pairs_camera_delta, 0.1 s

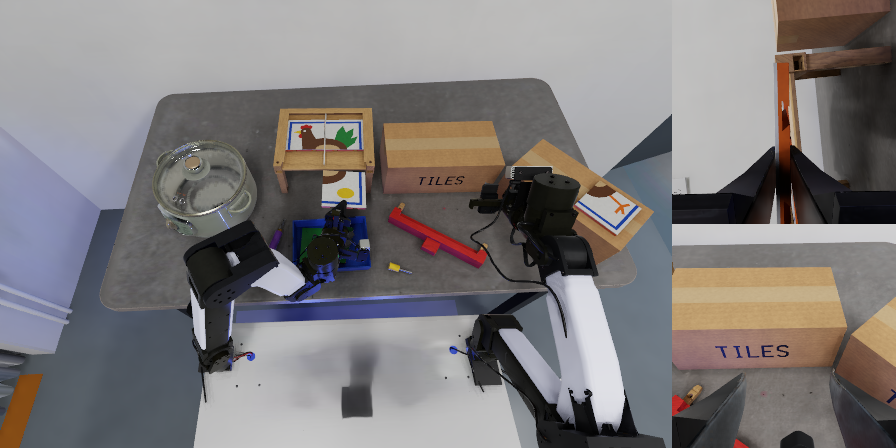R 338 -76 716, 3 -50 87, 100 1 -3, 50. L 17 -46 848, 26 -83 50, -7 50 86, 8. Camera 862, -2 -47 -88

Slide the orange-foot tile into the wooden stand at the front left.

R: position x=+0 y=+0 z=+0 grip=-1 | L: position x=+0 y=-17 z=+10 rotation rx=+0.0 ry=-1.2 rz=+0.6 grip=-8
